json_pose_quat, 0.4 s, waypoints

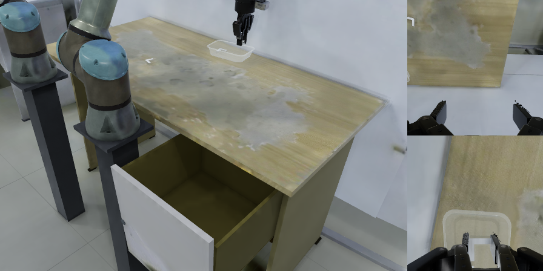R 644 -188 74, 0 0 -100, -98 -20 0, 32. L 372 297 423, 49 2 -87, -3 100 0, 88. Camera -457 -972 578, 61 53 -58, 67 -74 3
{"right": {"position": [0.644, -0.188, 0.074], "rotation": [0.001, -0.776, 0.631, 0.001], "gripper": 0.032}, "left": {"position": [0.372, 0.297, 0.423], "rotation": [0.253, -0.012, 0.967, 0.006], "gripper": 0.088}}

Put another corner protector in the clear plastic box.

{"right": {"position": [0.646, -0.189, 0.063], "rotation": [0.001, -0.775, 0.632, 0.001], "gripper": 0.000}}
